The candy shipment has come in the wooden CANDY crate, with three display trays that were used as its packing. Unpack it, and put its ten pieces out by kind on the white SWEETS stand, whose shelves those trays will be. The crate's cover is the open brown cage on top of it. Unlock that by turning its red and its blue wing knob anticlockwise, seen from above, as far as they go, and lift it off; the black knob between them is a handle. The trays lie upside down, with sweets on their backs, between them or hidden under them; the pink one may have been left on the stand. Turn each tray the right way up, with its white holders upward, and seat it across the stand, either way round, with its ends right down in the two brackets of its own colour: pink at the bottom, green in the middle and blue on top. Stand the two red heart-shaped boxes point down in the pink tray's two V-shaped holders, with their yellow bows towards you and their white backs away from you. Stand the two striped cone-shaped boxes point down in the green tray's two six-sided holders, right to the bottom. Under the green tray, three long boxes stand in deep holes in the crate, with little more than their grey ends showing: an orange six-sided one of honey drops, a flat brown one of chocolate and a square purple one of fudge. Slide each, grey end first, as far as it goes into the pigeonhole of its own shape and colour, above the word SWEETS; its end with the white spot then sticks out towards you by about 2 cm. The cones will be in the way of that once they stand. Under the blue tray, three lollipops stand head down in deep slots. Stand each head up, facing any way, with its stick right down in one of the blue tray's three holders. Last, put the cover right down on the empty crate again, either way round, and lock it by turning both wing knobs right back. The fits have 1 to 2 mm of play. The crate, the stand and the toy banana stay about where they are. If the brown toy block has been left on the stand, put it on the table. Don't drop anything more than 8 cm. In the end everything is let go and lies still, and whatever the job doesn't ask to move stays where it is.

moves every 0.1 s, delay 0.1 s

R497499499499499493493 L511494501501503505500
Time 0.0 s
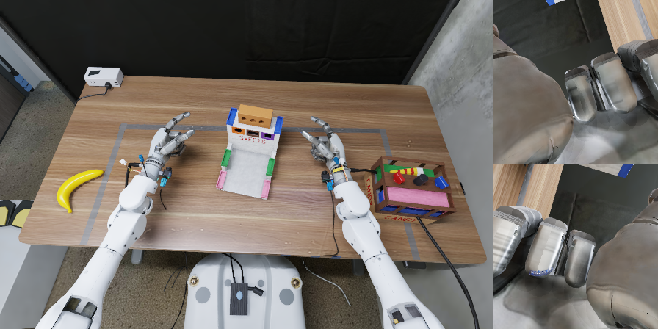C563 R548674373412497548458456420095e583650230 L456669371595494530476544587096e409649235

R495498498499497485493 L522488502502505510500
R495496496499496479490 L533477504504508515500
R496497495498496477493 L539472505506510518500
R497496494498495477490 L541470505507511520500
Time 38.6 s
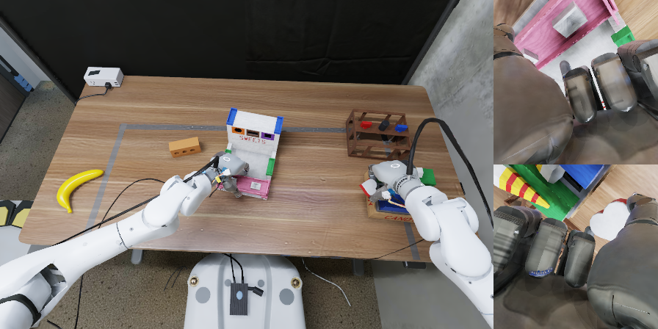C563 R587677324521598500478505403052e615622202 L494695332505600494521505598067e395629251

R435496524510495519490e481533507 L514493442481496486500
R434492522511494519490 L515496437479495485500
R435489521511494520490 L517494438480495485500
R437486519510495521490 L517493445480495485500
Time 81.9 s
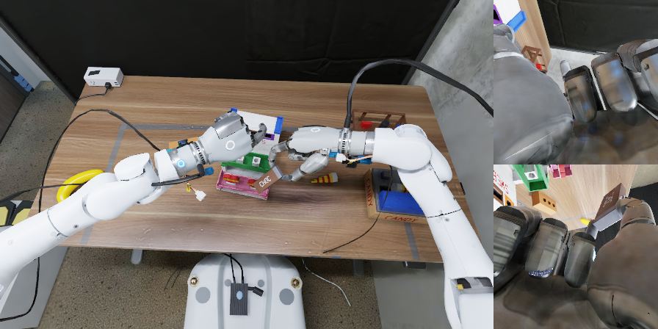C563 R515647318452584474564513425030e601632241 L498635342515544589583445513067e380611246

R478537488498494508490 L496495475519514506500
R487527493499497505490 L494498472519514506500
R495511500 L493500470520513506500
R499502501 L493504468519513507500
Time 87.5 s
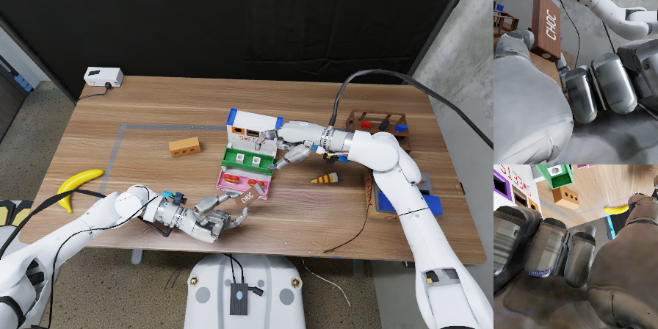C563 R513656341444582484540509409058e594637245 L495671310579462547557519420030e391625251

R509510546498523497509 L512495526489488503490
R512510544498523497507 L512496529487486504490
R518511541497524497510 L510497529487485504490
R520511538497524497508 L508499528487484504490
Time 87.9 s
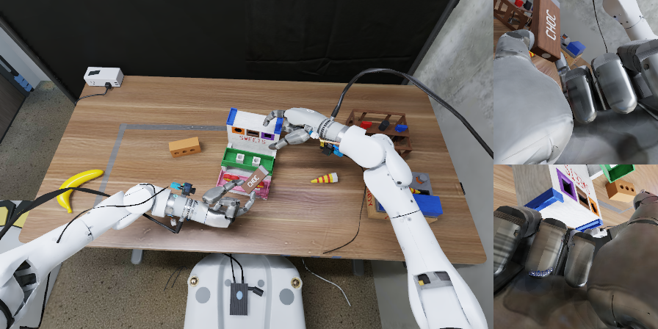C563 R520661361446584500506504400069e591639244 L500670323569477568571509431030e389622251

R522511532497522497509 L505501527486484504490
R522511527497520497506 L504502525486484505490
R511518516499513498500 L501504524486484505490
R498524506500505499500 L500504523486484504490
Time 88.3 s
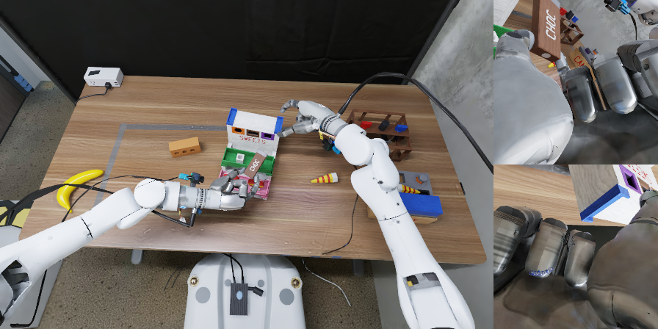C563 R529665373452587512478502402077e587642244 L501673334551499586586501449030e387618252

R494525500 L497506521486483505490
R496520499 L497506518487483505490
R497509500500500501494 L499504518489486504490
R499505500499500500494 L500504520490488503490
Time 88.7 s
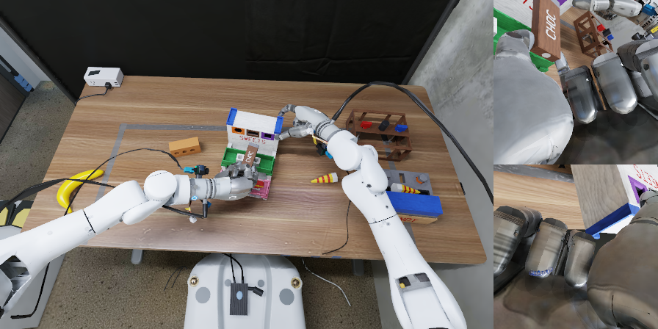C563 R528673373452587512477501403077e585643244 L498678342528521594596500471030e388617255

R499502500499500500474 L503500521495494502490
R499500500500500500476e496503499 L506497521
R499500500500500500488e496503498 L504498513
R499500500500500501488 L502499505
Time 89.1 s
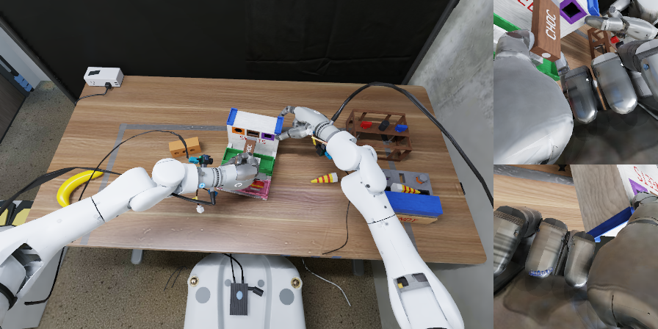C563 R528673373452587512477500403064e585643244 L499678349523526594597500476030e391617259

R499500500500500500488 L501500501
hold
hold
hold
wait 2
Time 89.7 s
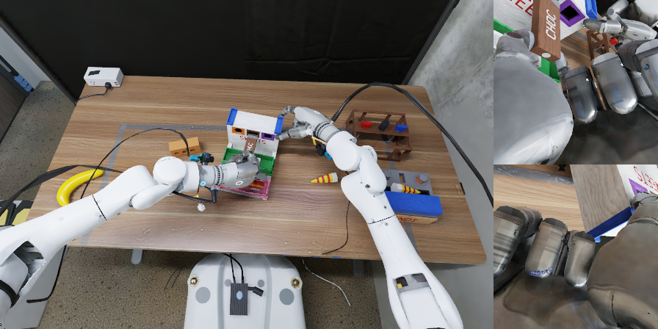C563 R528673373452587512477500403064e584644243 L499677349523526594597500476030e392617259

hold
hold
L499501503
L499500506500500499490
L500500506
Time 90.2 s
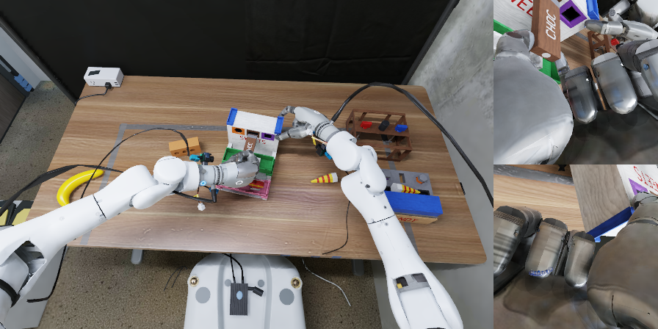C563 R528673373452587512477500403064e584644243 L499678350523526594597500476030e392617260

L501500505
L502499505
L502498504
L502498505
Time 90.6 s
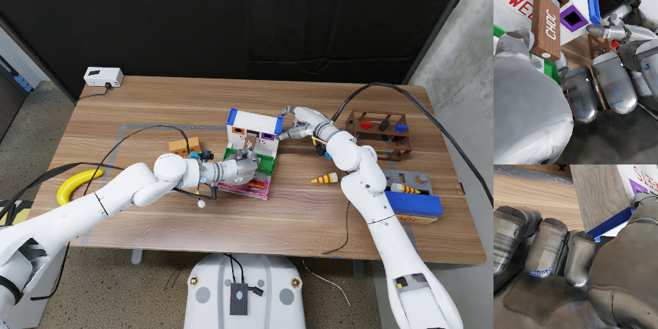C563 R528673373452587512477500403064e584644243 L499678352523526594597500477030e393617261

L502499506
L502499507
L502499508
L501499505
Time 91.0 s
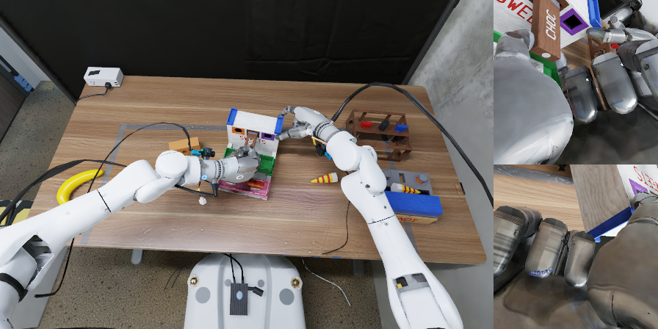C563 R528673373452587512477500403064e584644243 L500678354523526594597499476030e395617262

L501499502
hold
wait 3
L500499504
L500499508
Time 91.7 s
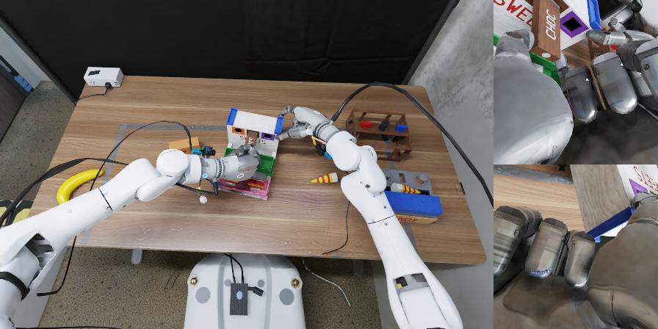C563 R528673373452587512477500403064e584644243 L500678355523526594597499476030e396618263

L502499511
L502499513
L503499514
L503499515
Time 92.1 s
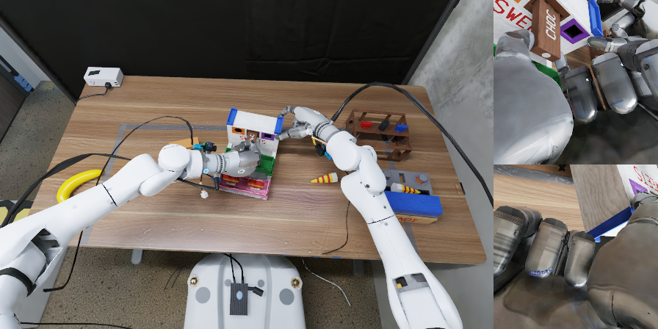C563 R528673373452587512477500403064e584644243 L501678359523526594597499476030e398618265

L502498510
L501498504
hold
hold
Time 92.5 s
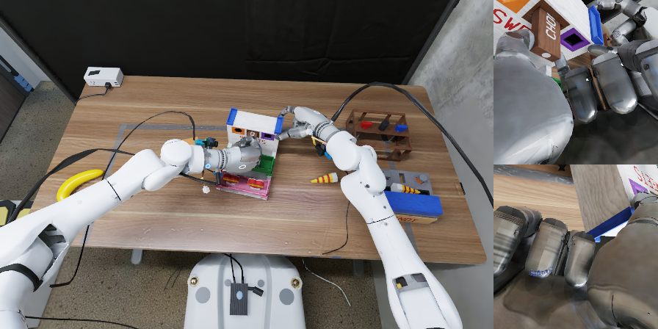C563 R528673373452587512477500403064e584644244 L502678361523526594597499476030e400618267

L500499504
L501499508
L501499511
L502499511
L501499510
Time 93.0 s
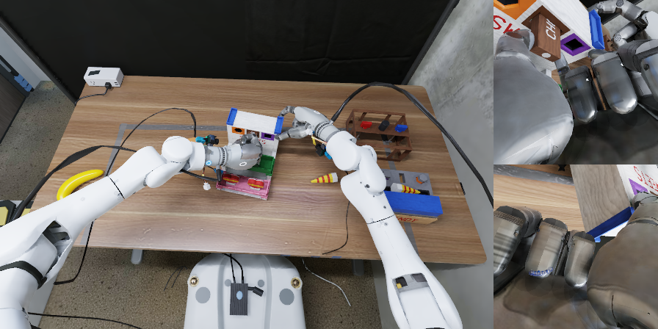C563 R528673373452587512477500403064e584644244 L502678365523526594597499476030e402618268

L501499508
L501499507
L500499505
L500499503
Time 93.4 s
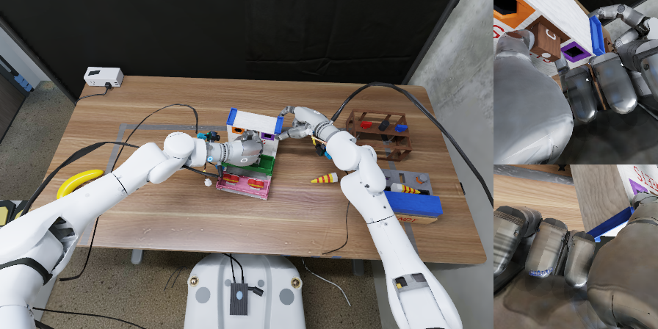C563 R527673373452587512477500403064e584644244 L503678367523526594597499476030e404618269

L500499502
hold
hold
hold
R500500500500500500520 L499499501500500500527
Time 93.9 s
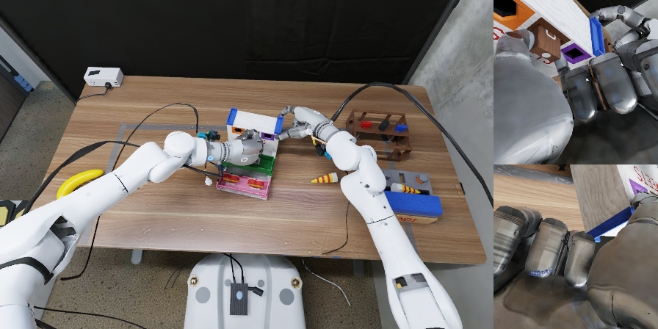C563 R527673373452587512477500403064e584644244 L503678367523526594597499476030e404618269

R500500500500500500520 L499499500500500500527
R500500500500500500510 L499500500500500500515
L499502498
R505490500 L499502494
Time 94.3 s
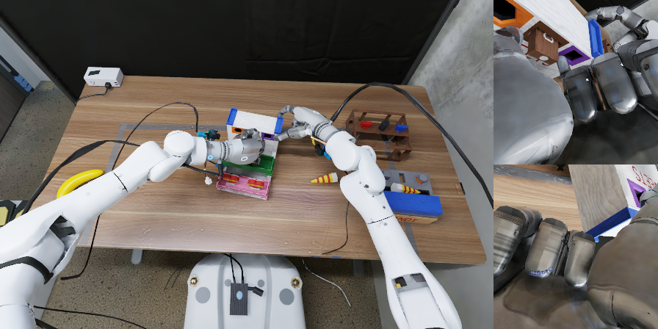C563 R527673373452587512477500403078e585644243 L503677368523525594597499476051e403618269

R507480499 L498502490
R523482493500500494500 L496503485
R537490487499499488500 L495503482
R552508481498499481490 L494504479
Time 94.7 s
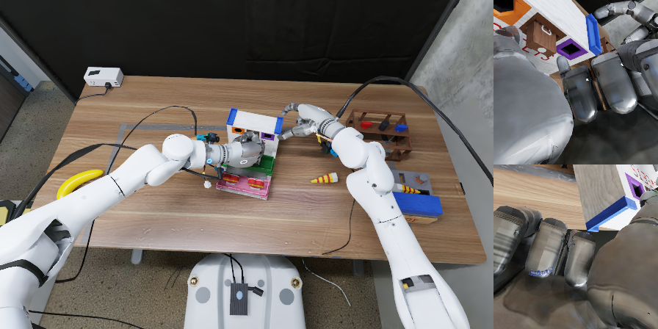C563 R534668369458590510479500402078e590641241 L502677363523525594597500476051e401618267

R559522477497499477490 L493504478
R563526474496499476489 L494504485
R563524473496498477493 L496504493
R564519474496498477492 L499503498
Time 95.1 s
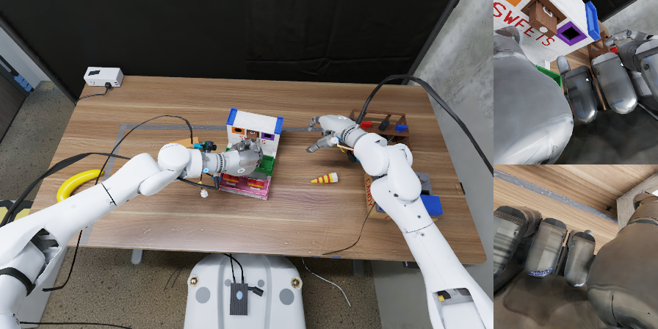C563 R557676359489599504481502402062e601634235 L501677358523525594597500476051e397617264

R567516474496498477494 L500502498
R567510474496498477491 L500502498
R568508474496498477494 L500501498
R567503475496498477492
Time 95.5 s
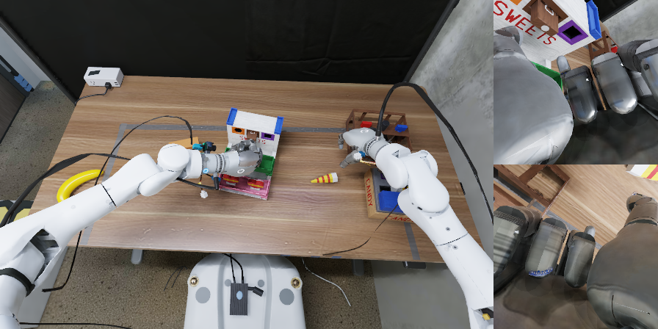C563 R583681348521598499485502401049e612624228 L501678358523526594597499476051e397617264

R567501475496499478494
R560498479497499481494
R553497481497498483500
R530498488498499490500e504494490
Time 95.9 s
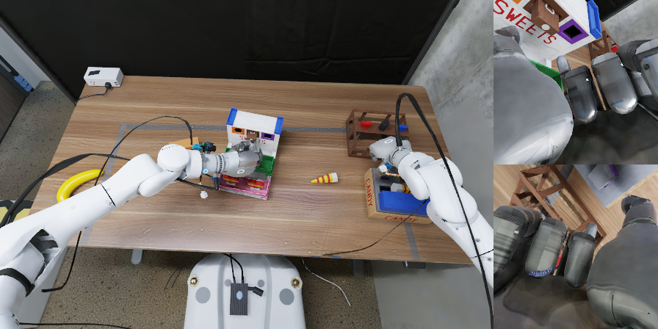C563 R607681339547588495487500401038e618615222 L500678358523526594597499476051e397617264

R511499495499500496500e499505495
R501502499
R502500500
R502499501
